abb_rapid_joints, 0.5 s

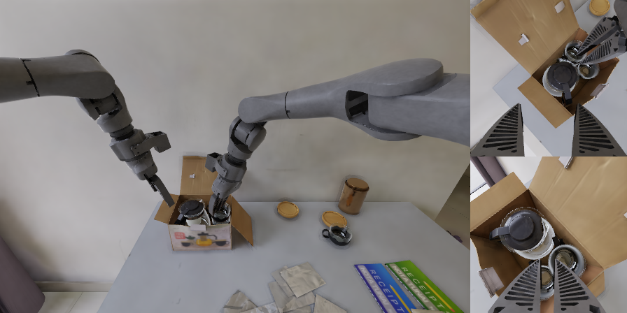R joints 31 -10 -112 -69 117 -56 -3, 415 97 114, 13 31 -94, 78 -62 -9, 23. L joints -41 64 105 -104 -71 74 -30, 392 267 198, 18 -19 -97, -72 -70 0, 99. Base. Camera -117 25 600, 89 0 -45, 0 -100 0
T_ROB_R: MoveAbsJ [31.3,-10.0,-112.4,-69.1,116.7,-56.2,-3.2], vmax, fine, tool0;
T_ROB_R: g_MoveTo 22.9;
T_ROB_L: MoveAbsJ [-40.6,64.5,105.3,-103.7,-70.8,74.2,-29.6], vmax, fine, tool0;
T_ROB_L: g_MoveTo 98.5;
Set_base [0.0,0.0,0.0];

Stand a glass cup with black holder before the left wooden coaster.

T_ROB_R: MoveAbsJ [30.3,-9.0,-112.8,-67.8,115.9,-55.6,-2.5], vmax, fine, tool0;
T_ROB_R: g_MoveTo 23.8;
T_ROB_L: g_MoveTo 99.2;
Set_base [-0.1,0.0,0.0];
